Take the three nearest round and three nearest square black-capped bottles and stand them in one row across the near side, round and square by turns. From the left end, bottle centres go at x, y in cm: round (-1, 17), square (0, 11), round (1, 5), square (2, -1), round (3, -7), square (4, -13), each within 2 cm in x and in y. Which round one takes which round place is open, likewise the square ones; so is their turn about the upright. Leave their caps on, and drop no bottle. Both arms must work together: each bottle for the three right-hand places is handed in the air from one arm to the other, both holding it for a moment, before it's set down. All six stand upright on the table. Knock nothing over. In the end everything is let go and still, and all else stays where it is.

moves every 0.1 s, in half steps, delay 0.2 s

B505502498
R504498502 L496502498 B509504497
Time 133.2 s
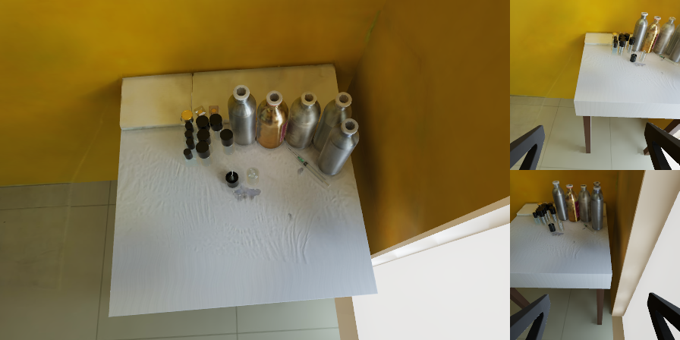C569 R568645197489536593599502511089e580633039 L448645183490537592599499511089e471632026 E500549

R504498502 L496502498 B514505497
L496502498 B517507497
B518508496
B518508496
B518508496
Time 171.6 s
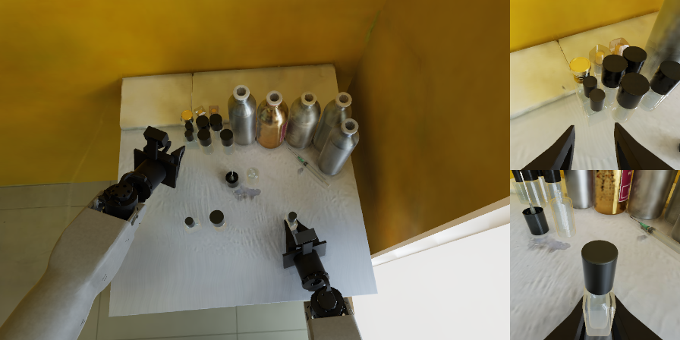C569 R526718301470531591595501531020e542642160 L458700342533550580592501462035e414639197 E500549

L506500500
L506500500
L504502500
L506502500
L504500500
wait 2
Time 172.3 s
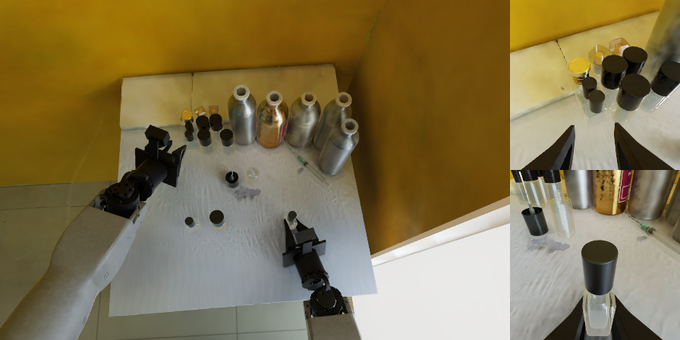C569 R526718301470530591595501531020e542642161 L459700342533550580592501462035e415639198 E500549

hold
R500500500500502500521 L507508514500500500495
R500500500500502500521 L514516527500500500495
R503496488500502500514 L518518535
R509494477 L518514535
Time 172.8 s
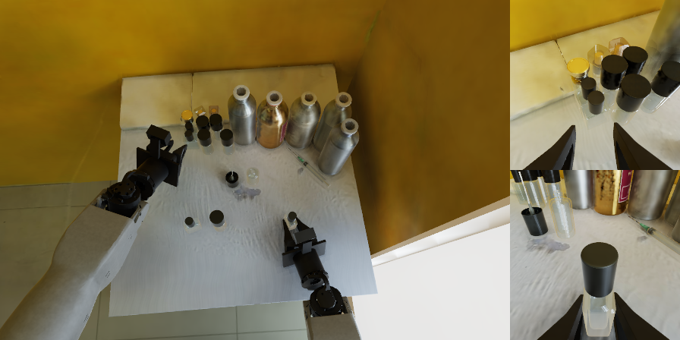C569 R525718301471530591595501530038e542642160 L460702344533551580592501462030e416638201 E500549

R509492485 L509508523
R507498476 L505508514
R511494475 L503506512
R513492477 L504512508
R511496479 L504510506
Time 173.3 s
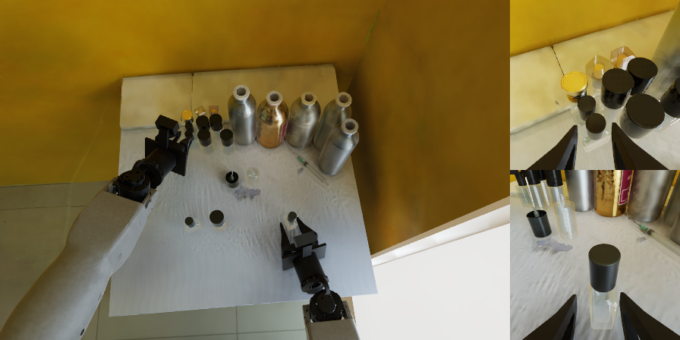C569 R526716298471530591595501530039e542642157 L462704350533550580592501462030e421636208 E500549

R509494483 L504504508
R507494484 L503502510
R509494485 L502504508
R509494483 L502506506
R509496489 L502504504
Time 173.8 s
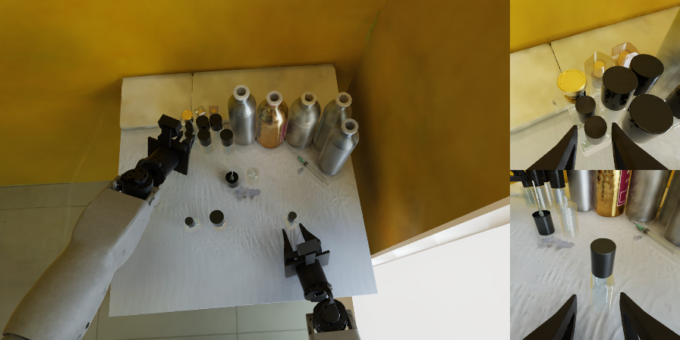C569 R527715294471530591595500530039e543641152 L463705352533550580592501462030e422635210 E500549

R506500494
R504500498
R504500500
R504498500
R504498500
R504500500
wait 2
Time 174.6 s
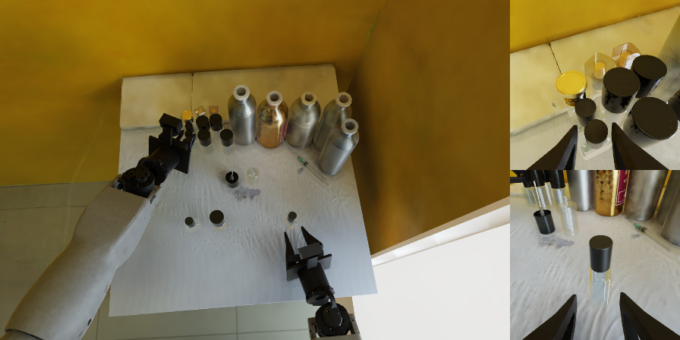C569 R528714293471530591595500530039e544641150 L463706352533550580592501462030e423635211 E500549

hold
hold
R504472492500500500517 L500500498500500500482
R505446484500500500517 L500500498500500500482
R505420476502498500510 L496498500500500500492
R502414472500496500500 L490500503500500500494
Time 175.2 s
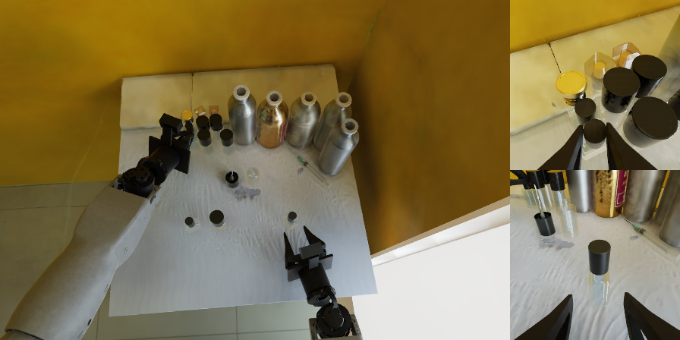C569 R528709292471530591595500530054e545640148 L463706352533550580592501462019e422635211 E500549

R473424490500482500500 L481488489500500500494
R446436507500470500500 L474476475500500500494
R433456526500464498500 L475458445502508500504
R424456541504462500500 L471458422500514502500
R425462545504460500500 L496454402500528502500
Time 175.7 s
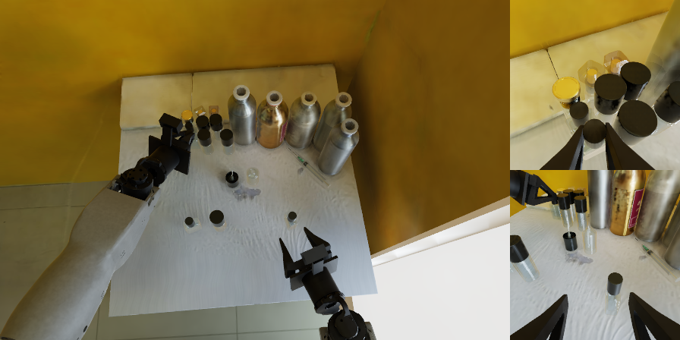C569 R521694289456531584589501546055e551639143 L465700348536550579591501458019e417636205 E500549

R429468545502460498500 L525454394498542500500
R429474545502462498500 L554452404500548500500
R425476549502462500500 L569446423502548502500
R423492553502466500500 L561448448502540502500
R426506559504472498500 L552452461502534500500
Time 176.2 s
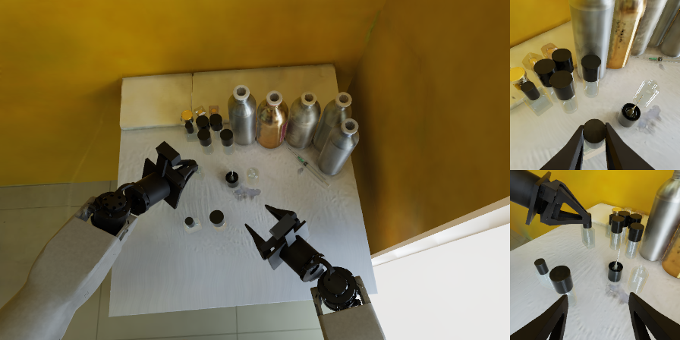C569 R501687297429530564567502574055e556640160 L474690323562551560570500429019e401637193 E500549

R439514554504482498500 L530464472502526500500
R441510544502488500500 L516472475502520502500
R452506533502494502500 L503484482502512502500
R459510523 L501486484502510500500
R469512514 L501490486502508500500
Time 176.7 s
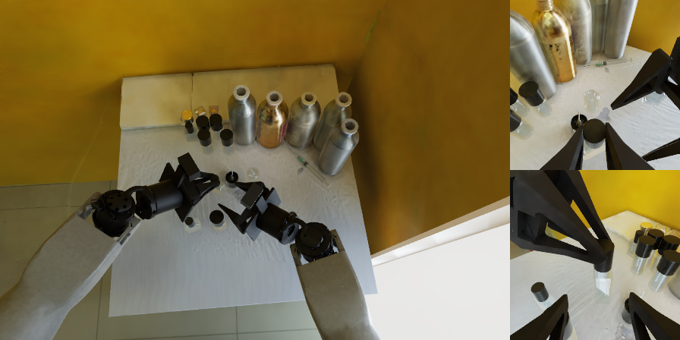C569 R488689309420529553555500583055e552640178 L484683314574550545552500415019e395636194 E500549

R473508514 L501490488502506500500
R479504511 L496492496
R483500513 L496494500
R489496509 L496496500
R490496505 L498496500
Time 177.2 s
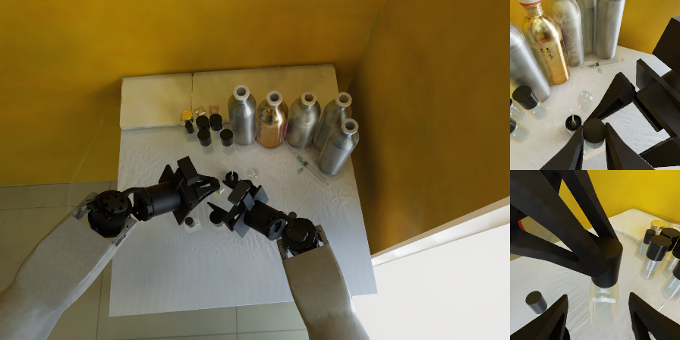C569 R483693311420530552555501584055e548640182 L484681312576550542549500413019e393635194 E500549

R492500501
R494500500 L498496500
R494500500
R494498500
hold
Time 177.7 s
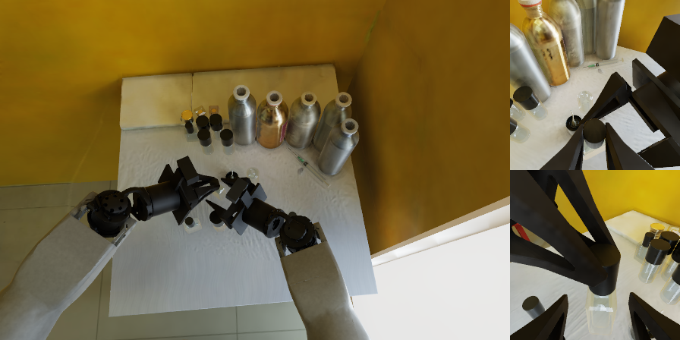C569 R482693311420530552555501584055e548640183 L484681312576550542549501413019e393635194 E500549

hold
hold
hold
R502500502500500500460
R502500506500500500460
R502500504500500500472
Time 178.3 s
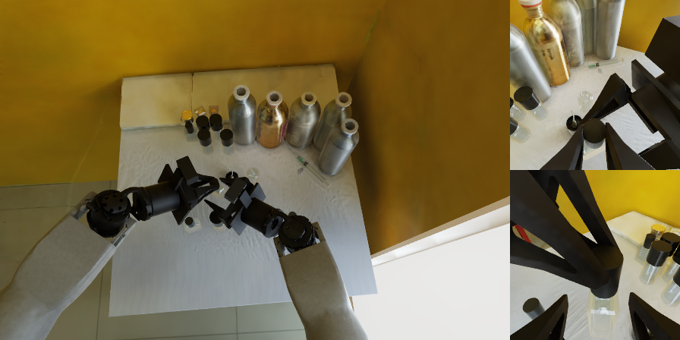C569 R482693311420530552555501584041e547640183 L484681312576550542548501413019e393635194 E500549

R500498502498498500492
R500500498498498500493
R500500498500498500493
R502500498500500500493
hold
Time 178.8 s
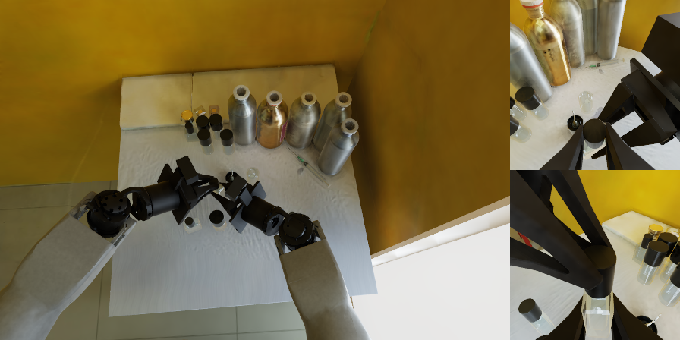C569 R482693312420530552555500584020e547640184 L484681312576550543549501413019e393635194 E500549

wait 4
L500500500500502500534
L500500500500502500534
L498502504500498502523
R500498502500500500504 L496502504500498502505
hold
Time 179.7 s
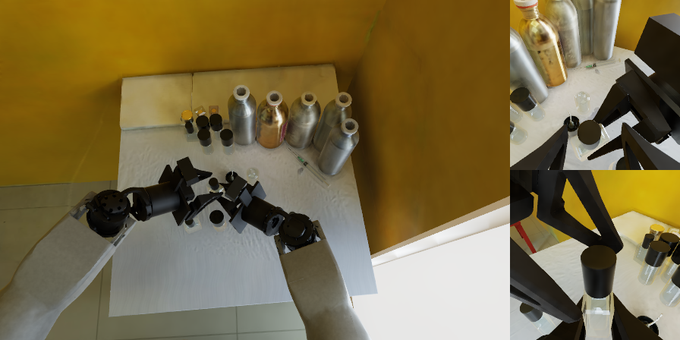C569 R482693312420530552555501584020e547640184 L484680311576549542548500412051e392635194 E500549

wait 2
L482482497500494500500
L462464494500490500500
R510508493500512500500 L456478509500480500500
R521516487500524500500 L456512525498470500500
R526528472500532500500 L468534530498466500500
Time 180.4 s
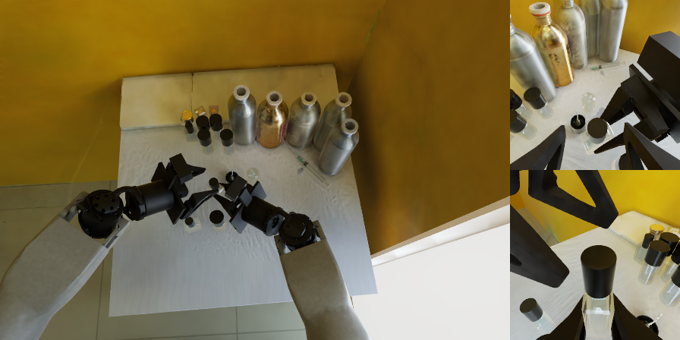C569 R483692313421530554557500582020e547641181 L478675313572549548554503416052e392635191 E500549

R527544460496536500500 L484534529498466496500
R527542458496538502500 L490536527496466496500
R526532462498538502500 L486536531496466496500
R524534466500538502500 L480534537498466498500
R522536469500538502500 L482534537500466498500
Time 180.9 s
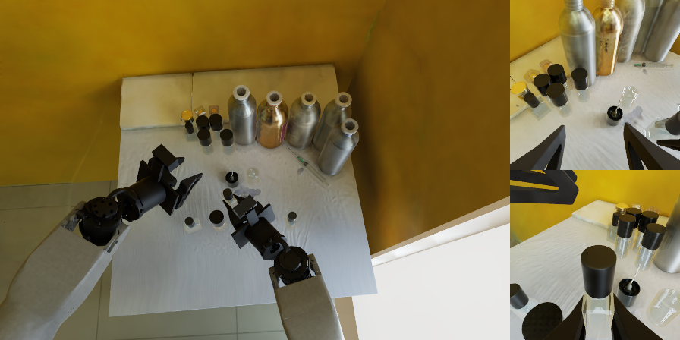C569 R491700306444531577581500559020e541642167 L470683323554550568577502437052e400638187 E500549

R516544471498532502500 L495536540500472498500
R508550473498526502500 L507538542498480496500
R503550482500518502500 L513532539498488498500
R501544486500512500500 L517514541502494498500
R499534492500508500500 L514508535
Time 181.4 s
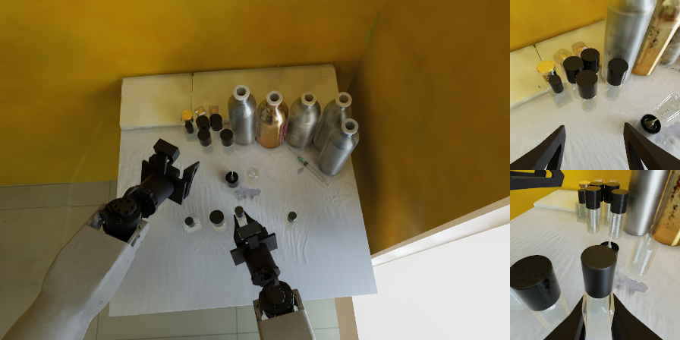C569 R496710300466530589593500536020e532642158 L467693332538551577589501455052e411640189 E500549

R502524498500508500500 L512510527
R500518500e505500510 L509510517
R498512500502504500500e511500509 L509508513
R500508502 L511506509
R504510502 L511506509
